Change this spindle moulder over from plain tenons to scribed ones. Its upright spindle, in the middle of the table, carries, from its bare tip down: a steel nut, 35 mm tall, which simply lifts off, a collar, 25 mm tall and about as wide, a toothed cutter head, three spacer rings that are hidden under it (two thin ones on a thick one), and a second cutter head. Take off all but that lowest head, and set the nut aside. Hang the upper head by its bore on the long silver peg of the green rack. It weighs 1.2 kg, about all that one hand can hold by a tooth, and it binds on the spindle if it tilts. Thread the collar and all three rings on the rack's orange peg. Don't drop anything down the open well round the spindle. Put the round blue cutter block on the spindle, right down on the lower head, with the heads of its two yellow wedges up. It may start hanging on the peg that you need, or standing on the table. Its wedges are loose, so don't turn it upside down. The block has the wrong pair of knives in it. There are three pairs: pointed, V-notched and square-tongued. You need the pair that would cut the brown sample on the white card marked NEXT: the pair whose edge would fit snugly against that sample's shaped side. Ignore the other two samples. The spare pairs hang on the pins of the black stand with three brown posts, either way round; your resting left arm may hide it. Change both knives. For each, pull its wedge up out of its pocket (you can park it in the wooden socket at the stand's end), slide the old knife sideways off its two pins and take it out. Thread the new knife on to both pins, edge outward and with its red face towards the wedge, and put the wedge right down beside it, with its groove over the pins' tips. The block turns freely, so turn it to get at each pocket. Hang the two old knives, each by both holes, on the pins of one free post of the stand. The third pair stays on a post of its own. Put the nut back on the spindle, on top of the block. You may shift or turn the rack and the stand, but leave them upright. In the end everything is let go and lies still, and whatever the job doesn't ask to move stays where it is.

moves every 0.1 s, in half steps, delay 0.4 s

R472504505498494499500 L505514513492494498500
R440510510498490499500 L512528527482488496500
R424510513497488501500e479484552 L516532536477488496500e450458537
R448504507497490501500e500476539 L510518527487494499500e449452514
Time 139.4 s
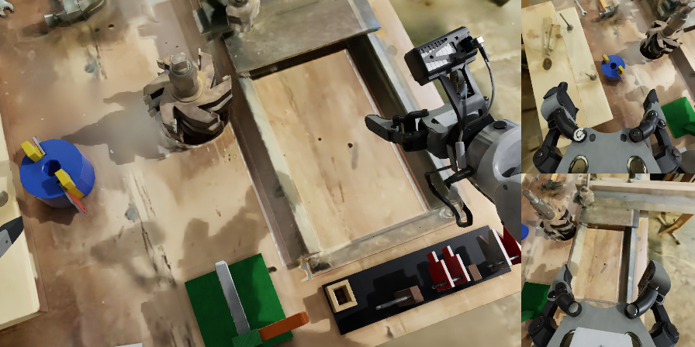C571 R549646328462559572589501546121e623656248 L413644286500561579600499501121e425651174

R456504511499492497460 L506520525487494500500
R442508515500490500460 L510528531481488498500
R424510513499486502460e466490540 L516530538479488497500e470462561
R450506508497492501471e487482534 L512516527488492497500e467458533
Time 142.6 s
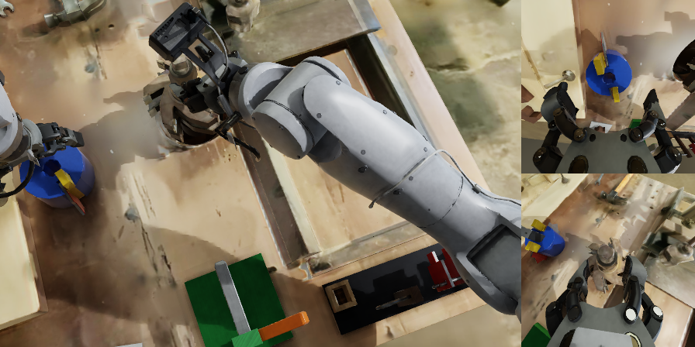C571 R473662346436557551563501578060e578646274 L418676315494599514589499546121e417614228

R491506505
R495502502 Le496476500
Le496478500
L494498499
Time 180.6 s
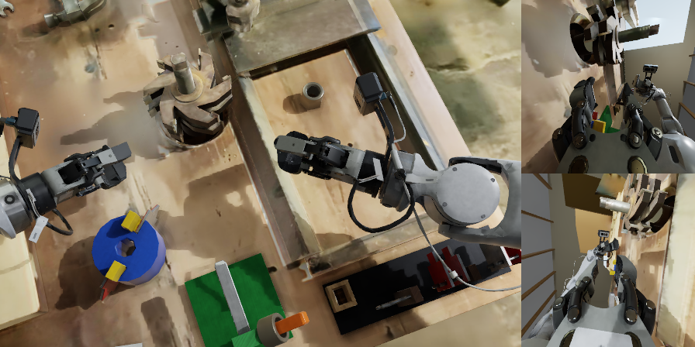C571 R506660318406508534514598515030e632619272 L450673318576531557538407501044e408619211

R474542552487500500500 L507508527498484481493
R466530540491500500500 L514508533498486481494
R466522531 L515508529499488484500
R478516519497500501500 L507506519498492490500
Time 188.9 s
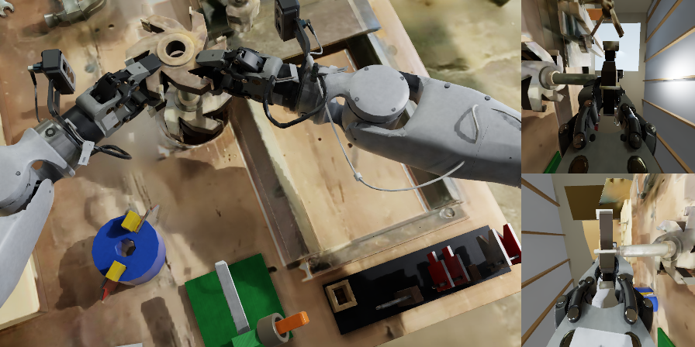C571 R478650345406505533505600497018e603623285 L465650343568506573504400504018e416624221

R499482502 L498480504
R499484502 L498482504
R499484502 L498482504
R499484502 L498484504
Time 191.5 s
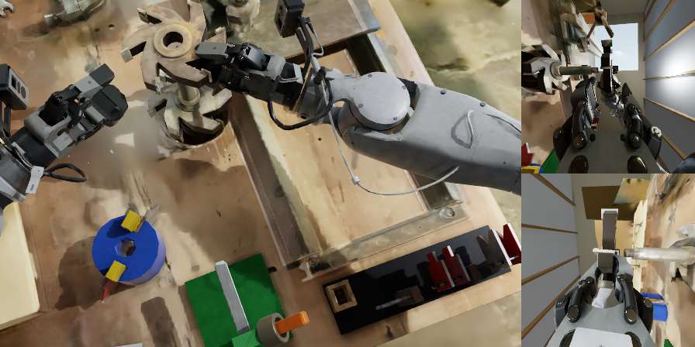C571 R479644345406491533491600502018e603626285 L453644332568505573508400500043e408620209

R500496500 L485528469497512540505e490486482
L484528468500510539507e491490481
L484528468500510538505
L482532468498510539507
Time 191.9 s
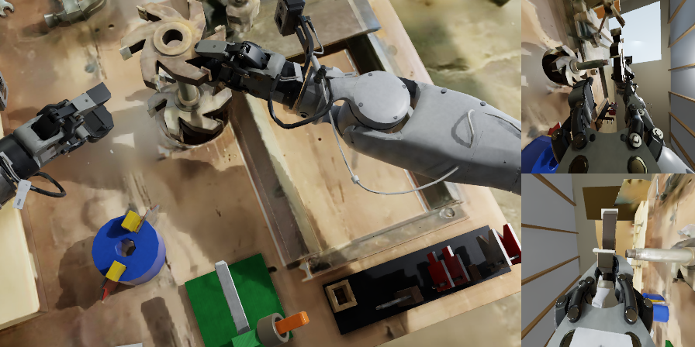C571 R478644345406490533491600503018e603626285 L449647327569521569533406496051e405615206

L482528468500510539505
L482528468500510539507
L482530468498510539500
L482528468498510539507
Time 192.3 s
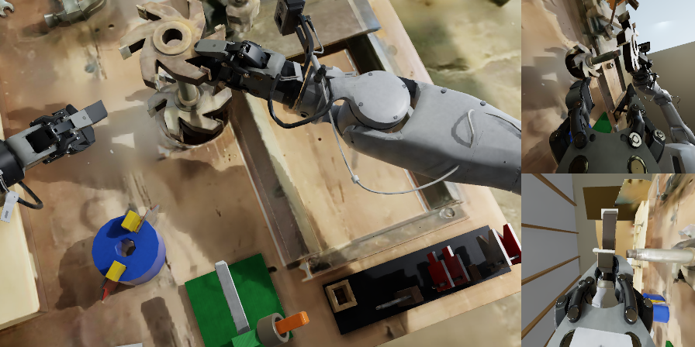C571 R478643345406490534491600503018e603626285 L446649322566536566555417491058e403612203

L480528467499510541500
L479528469499510541506
L479528469500510539500
L480528467498510539507
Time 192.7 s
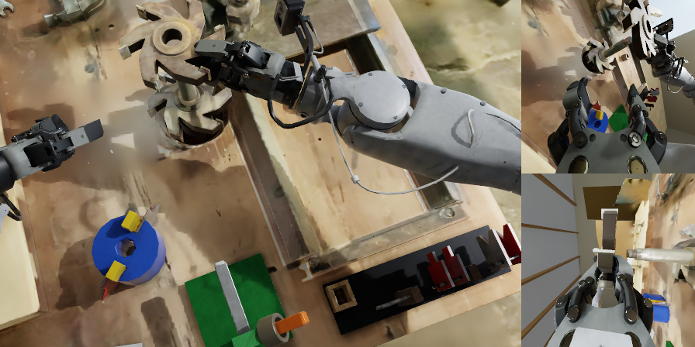C571 R478643345406490533491600503018e603626285 L442651317557553562576437484067e401607200

L478528466498510539505
L481524469499508535507
L483524475499506530505e499504484
L487524476497506525500e499506488
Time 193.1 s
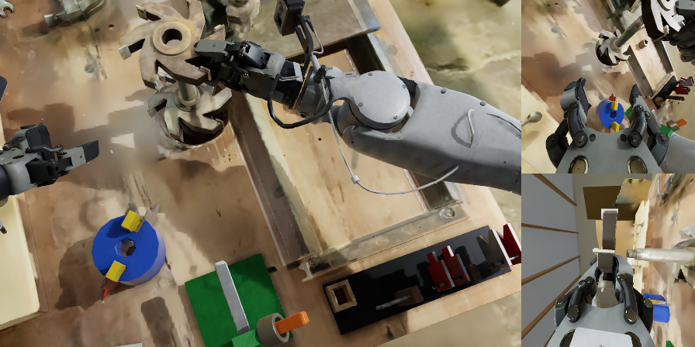C571 R478643345406490533491600503018e603626285 L439653312545566560589461477074e400604197

L492524483496502514500
L490524482497500512500
L489524482497502516500
L487524481497504516500
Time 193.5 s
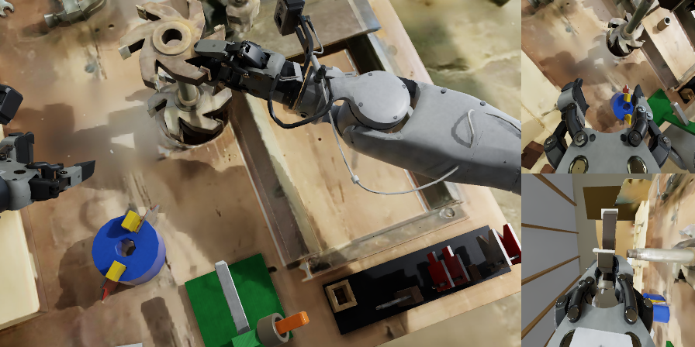C571 R478643345406490533490600503018e603626285 L436654309533573559594482471081e399602194

L489520482497502516500
L487520481497502516500
L493520486498502510500
L493518490496500505500
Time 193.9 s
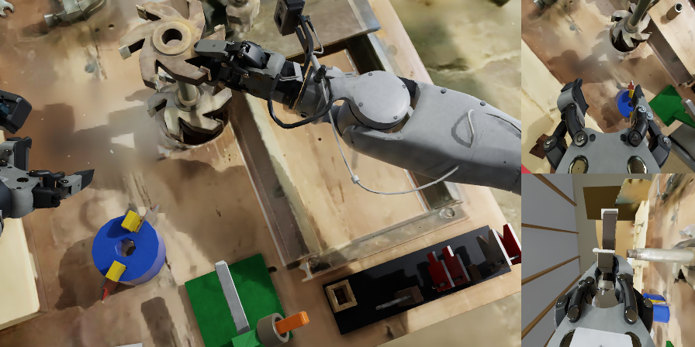C571 R478643345406490533491600503018e603626285 L434655307526576559594492468082e399602192

L495518491
L495518491
L497518492
L497518492
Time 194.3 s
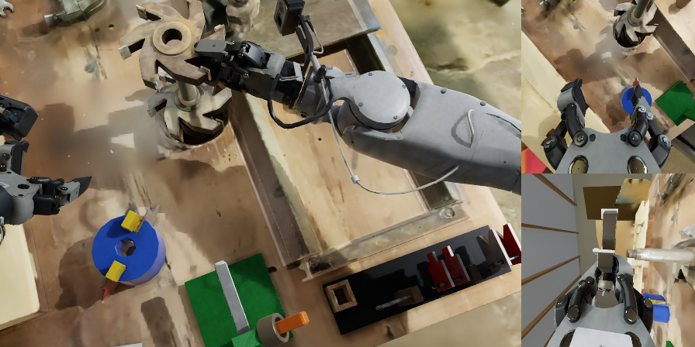C571 R478643345406490533490600503018e603626285 L433656305522577560594500466082e399602191

L496514494
L497510497
L499506497
hold
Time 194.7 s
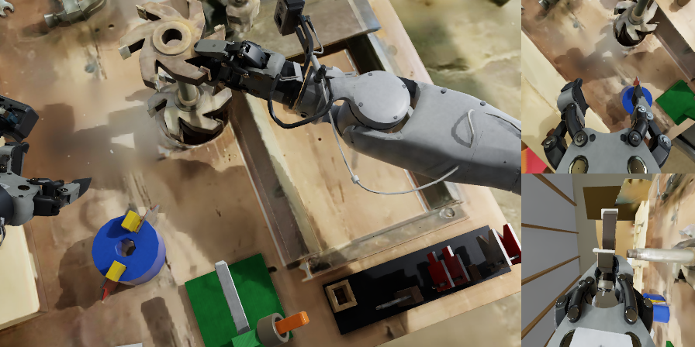C571 R478643345406490533490600503018e603626285 L433657305521578559594500466082e399602191

hold
hold
hold
R500482487493502497490
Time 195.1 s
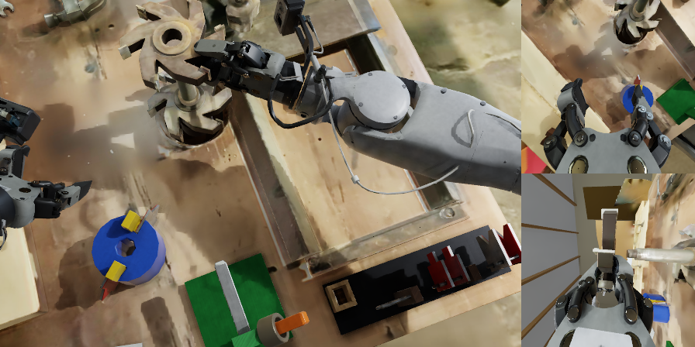C571 R478643345406490533490600503018e603625285 L433658304521579558594500466082e399602191

R498464471485506493490
R497466448479508488490
R497478435473510483490
R499496429471512478490
R501496430473510477490
R499496434477508474490
R500498438479510473490
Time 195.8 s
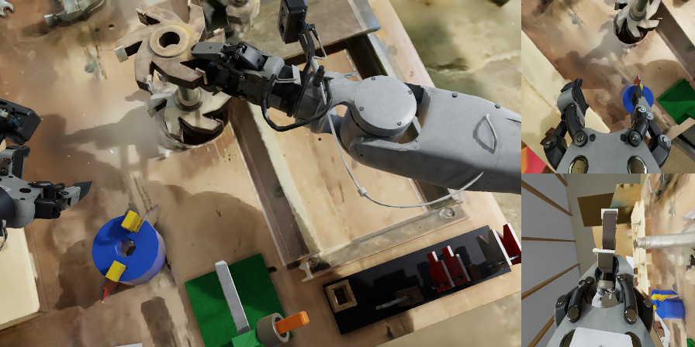C571 R478639339409502541497599490018e608622284 L432658304521579558594500466082e399602191

R500500443480510471490
R495500438480506471490
R495500438476504476490
R496502441472502479490
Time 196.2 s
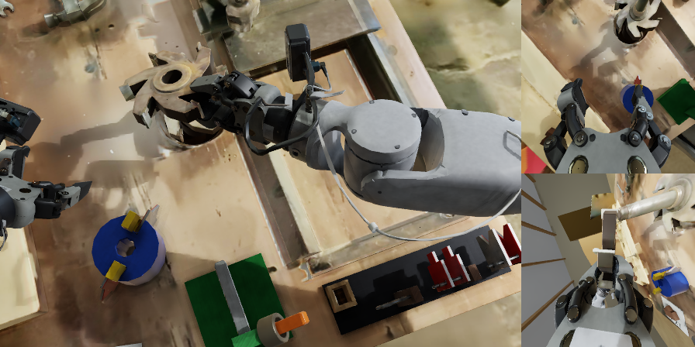C571 R479640328414524546511595470018e611618284 L432658304521579558594500466082e399602191

R499506445469502481490
R500508447468502483490
R501508450468502483490
R502510452468502483490
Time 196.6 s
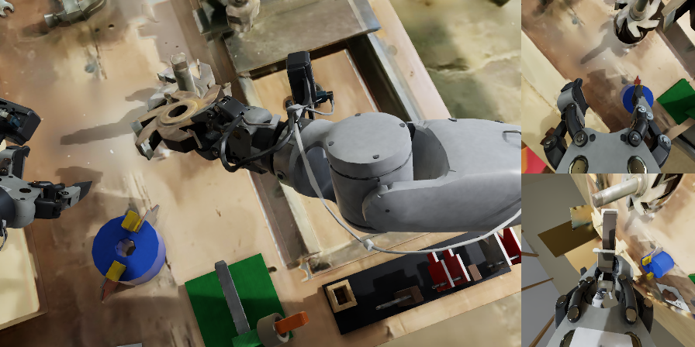C571 R481642316427552544527582449018e606613287 L432658304521579558594500466082e399602191

R503508455469504481490
R506510454469506481490
R506508454472506480490
R506508454470506480490
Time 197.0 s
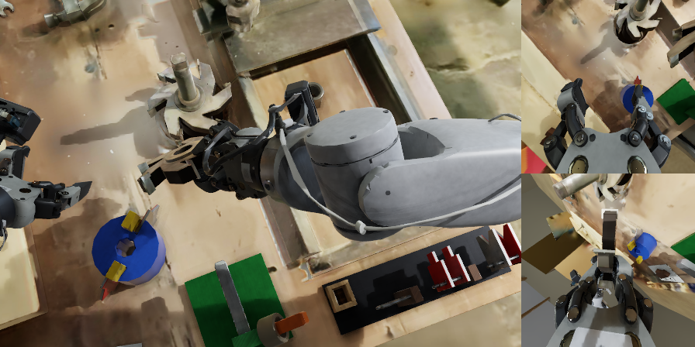C571 R482644305436570531534562430018e601611289 L432658304521579558594500466082e399602191

R506510454471508478490
R506510454472510479490
R504530462481508485490
R502548472487504490490e485504500
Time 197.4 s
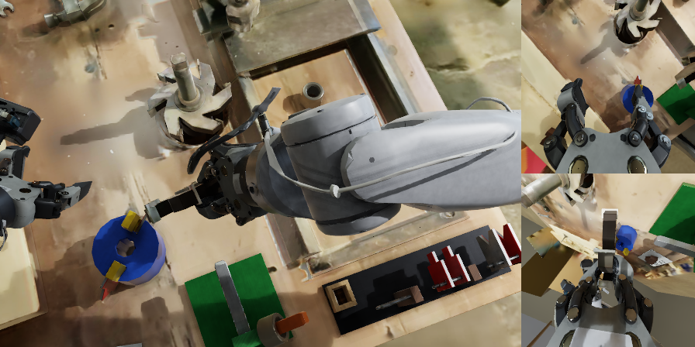C571 R484646295449584516536538415018e595608290 L432658304521579558594500466082e399602191

R505544485493500492490e494504499
R503544493497496497490
R499542497
R503550493
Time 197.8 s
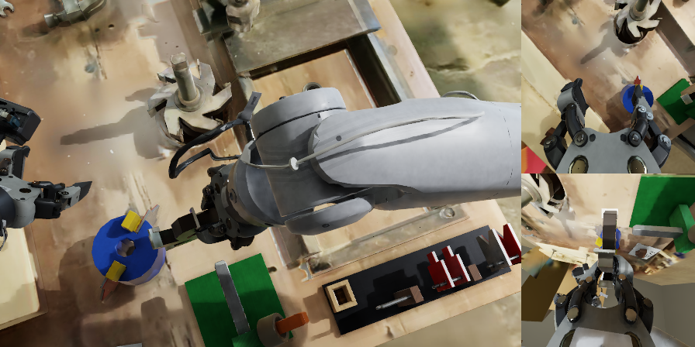C571 R486649286460592505532519407018e589606291 L432658304521579558594500466082e399602191

R503534493
R502526496
R502526496
R504530495
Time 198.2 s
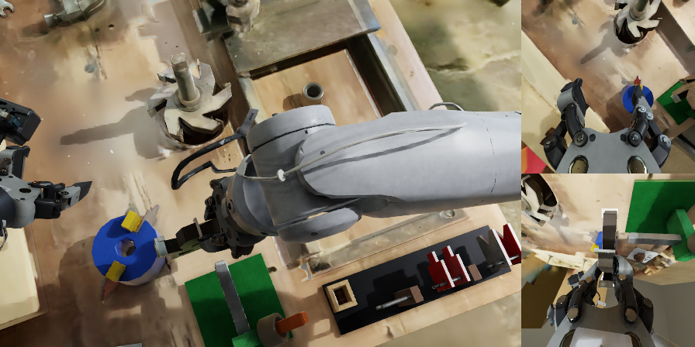C571 R486656285462592503532517407018e588608291 L432658304521579558594500466082e399602191

R502528495
R502524496
R502524496
R502524496
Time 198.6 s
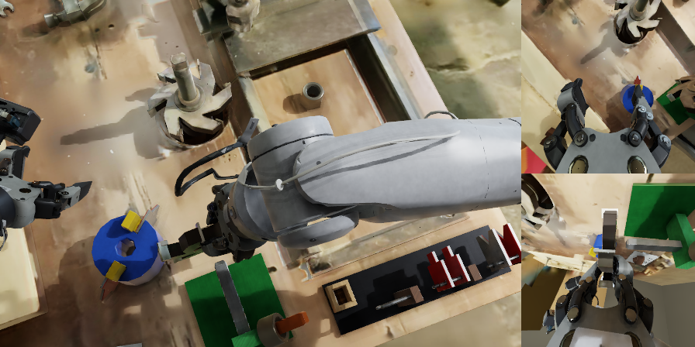C571 R486660285462592503532517407018e589610290 L432658304521579558594500466082e399602191

R502522495
R502518495
R502512496
R502510496
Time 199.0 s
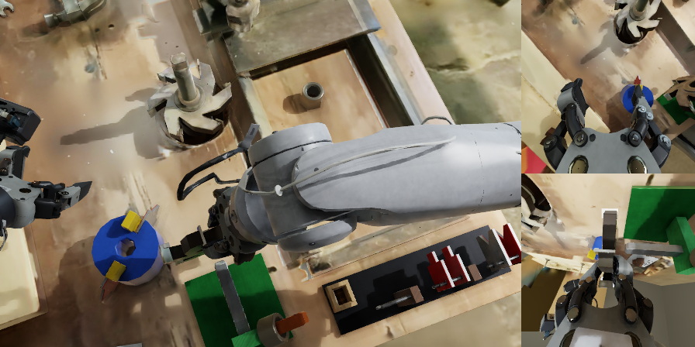C571 R486663285462592503532517407018e589611290 L432658304521579558594500466082e399602191

R501510498
R501510498
R501508498
R500504500
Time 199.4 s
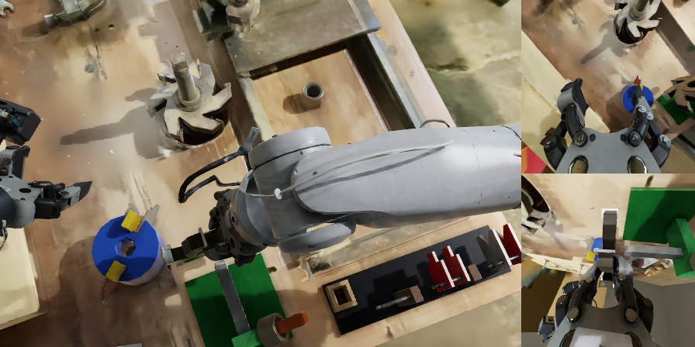C571 R486664284462592503532516407018e589612290 L432658304521579558594500466082e399602191

hold
hold
hold
hold
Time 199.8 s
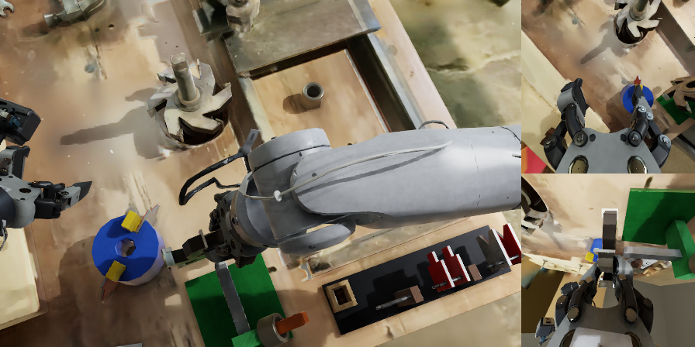C571 R487665284462592502533516407018e589612290 L432658304521579558594500466082e399602191

R502500495
R504500491498500499490
R506500487
R504500491
R505500489
R506502487
R507502485
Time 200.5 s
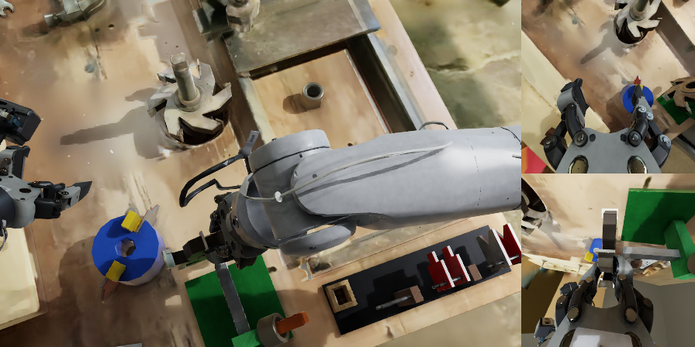C571 R487665283462593502534516407018e589612290 L432658304521579558594500466082e399602191

R506502492
R506500492
R507500490
R507502485
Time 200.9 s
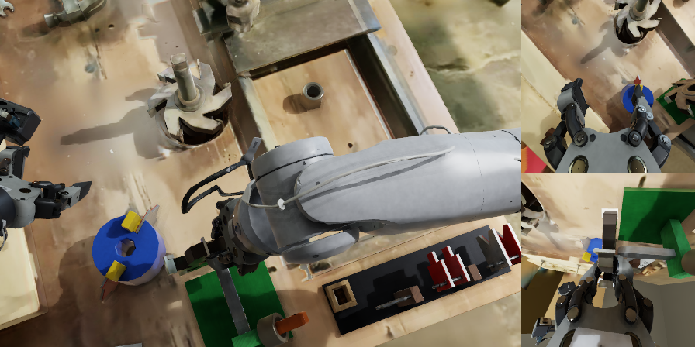C571 R487665281462593502533515407018e590612290 L432658304521579558594500466082e399602191

R504502491
R506502492
R506502487
R507502485
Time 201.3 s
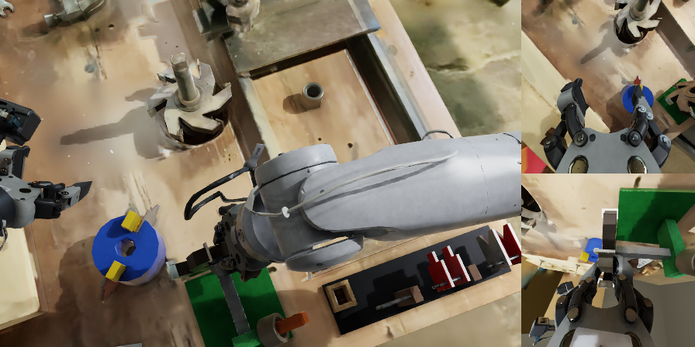C571 R488666279462593501533515407018e590613290 L432658304521579558594500466082e399602191

R504502491
R507502490
R508502488
R507502485
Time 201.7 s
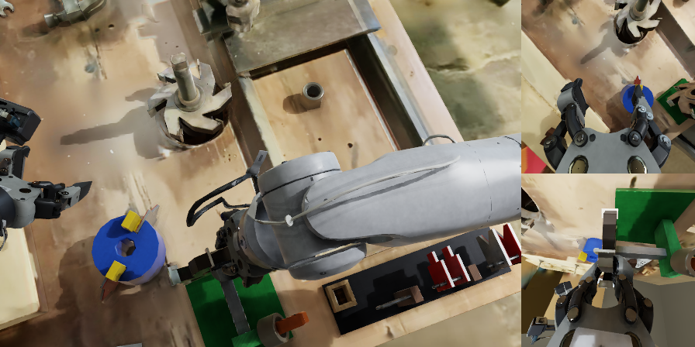C571 R489666278462593502533515407018e591613290 L432658304521579558594500466082e399602191

R504502491
R504502491
R508502488
R507502484
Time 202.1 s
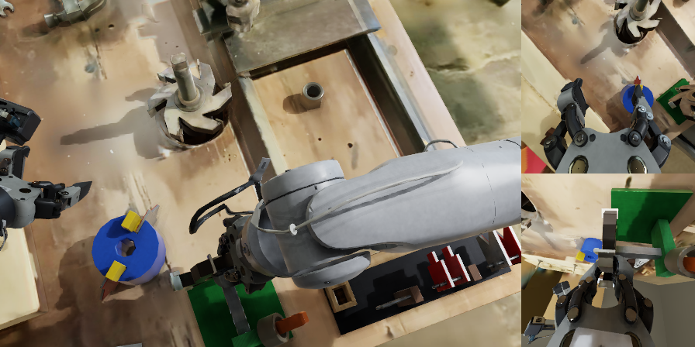C571 R490666276462593501533515407018e591613290 L432658304521579558594500466082e399602191

R505502489
R504502491
R507502490
R508504486
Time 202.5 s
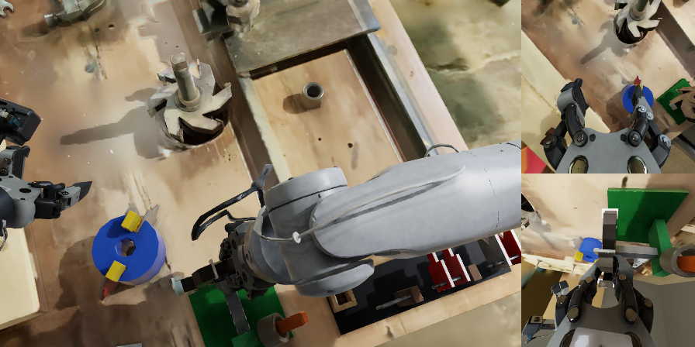C571 R490666274462593502533515407018e591613290 L432658304521579558594500466082e399602191

R507502490e499490502
R505502489e499490502
R506502487
R505500485
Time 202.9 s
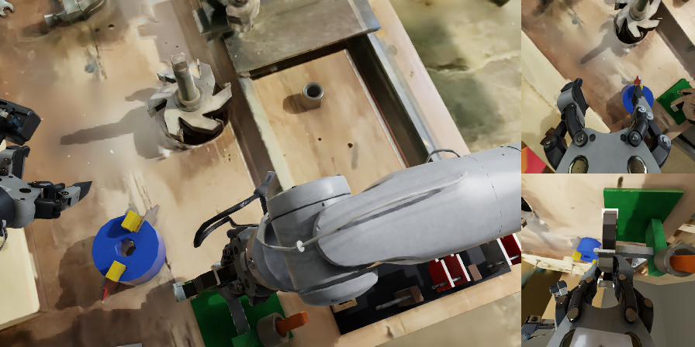C571 R491666272462592502533515407018e592613290 L432658304521579558594500466082e399602191

R504500491
R504502491
R506502487
R507502485
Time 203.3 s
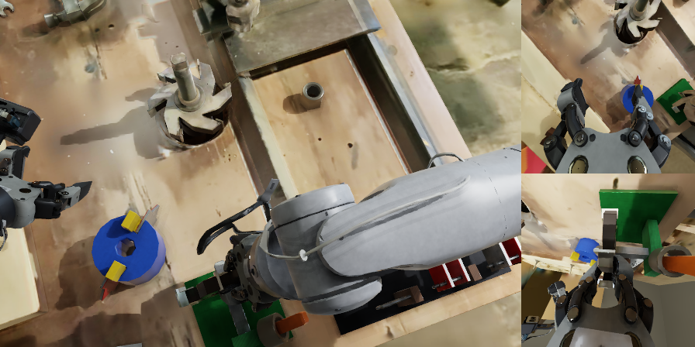C571 R492666271462593502533515407018e592612290 L432658304521579558594500466082e399602191

R505502489
R504502495
R503502497
hold
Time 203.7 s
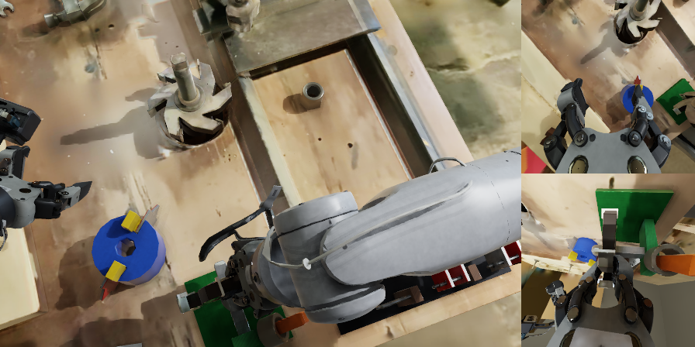C571 R492666269462593502533515407018e592612290 L432658304521579558594500466082e399602191

hold
R503504499 L517516481488492503513
R501508498 L533534462473484505513
R501508498 L537524471479492502508
R500508500499502497519 L535520472481492502510
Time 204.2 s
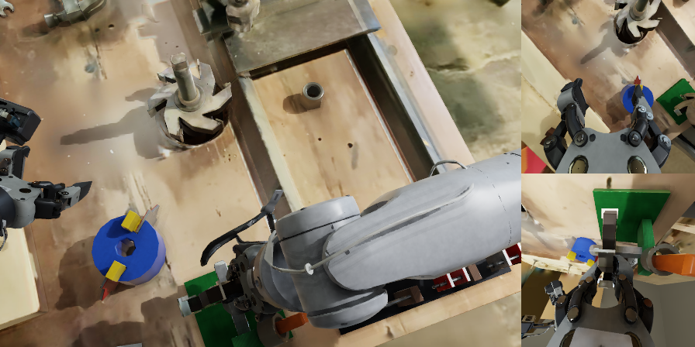C571 R493667268462593502534515407018e592613290 L432658304521579558594500466082e399602192

R500506500499502497519 L534530460473486505509
R503506499499500497516 L536524470480492504506
R505508498 L535522472480492504510
R505508498 L535530461473486505509
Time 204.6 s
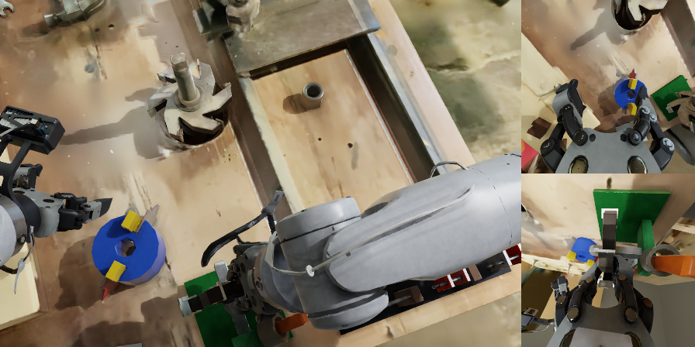C571 R493667268462592502533516407019e592613290 L437664298514587548597498475095e400603195

R503506499 L532522473481492502506
R503504499 L530524472480492504509
R503504499 L535532461473484505509
L532524473480492504506
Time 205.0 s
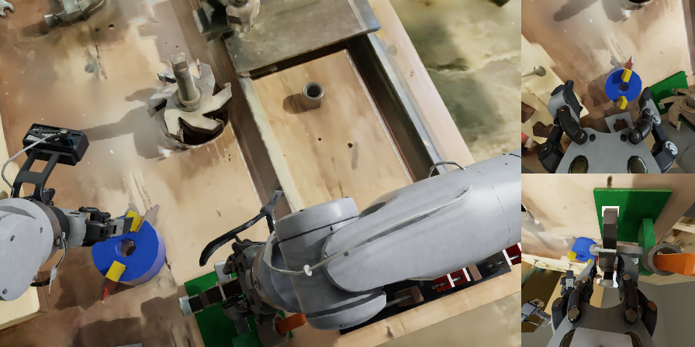C571 R492667268462592502533516407035e592613290 L443670291506594533599498485108e401604201

L510508493493498501500
L497498503
R511472501
R521444503
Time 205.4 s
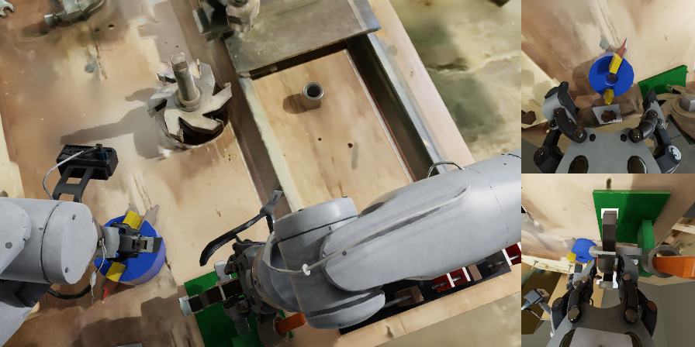C571 R493667268463593502533515407035e592613290 L450676284502599517600499494119e403605208

R522424510
R516448509 Le498478504
R512460523510490502500 Le498476504
R514464533513478500500 L495498502
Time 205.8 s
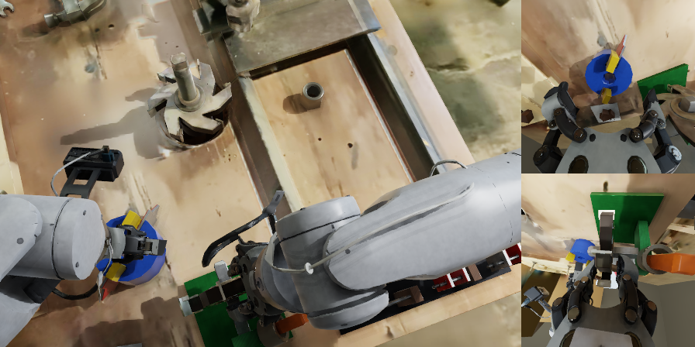C571 R495665267464593501533514407035e593612290 L450676283501599515600500494119e404605210

R506476545518472499500
R499496550521470498500e509466500
R495508548521470497500e504466500
R498508552522470495500
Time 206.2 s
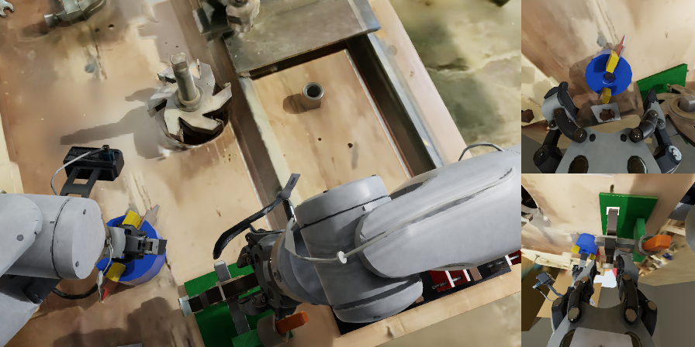C571 R498655269464593502539517410035e596607290 L450676283501599515600500494119e404603210

R495510550521468497500 Le500480504
R492510547521468497500 Le500478504
R491510544520468496508e496480500
R489510543520468496508e493480501
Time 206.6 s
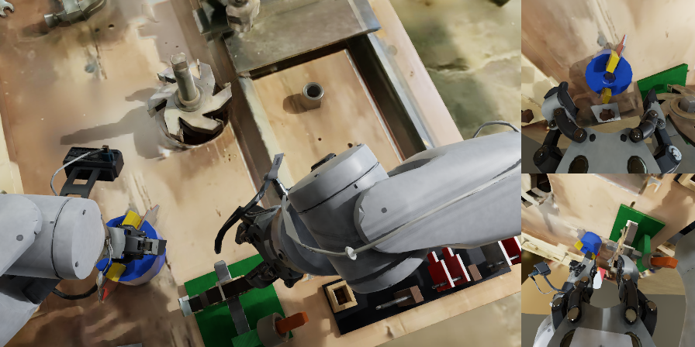C571 R498654278464593507559528425035e598602290 L450676283501599515600500494119e404602210

R491510549522470495506
R488510545521468497500
R487512543520468496500
R487512543520470496500e491476500
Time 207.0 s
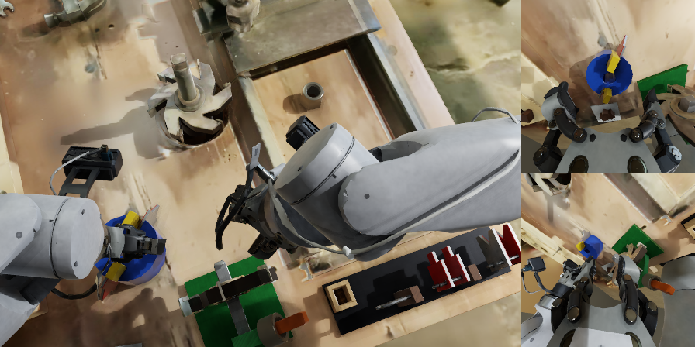C571 R496657288465593512576536446040e597600290 L450676283501599516600500495119e404600211

R485512542520470496500e487434499
R491508549523468493500 Le501484503
R489506552526468492500 Le501484503
R489510548523468493500e480460495
